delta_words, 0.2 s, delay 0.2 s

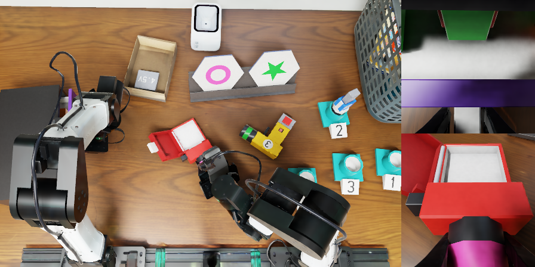R 28 886 228, -45 49 75, 86 -1 52, 37. L -291 859 274, -53 85 -3, -9 -2 100, 25. Camera 900, 2 94 33, 100 -2 0

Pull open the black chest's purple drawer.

R right 0 close 37 L right 59 away 5 tipnear 1 cw 1 close 25
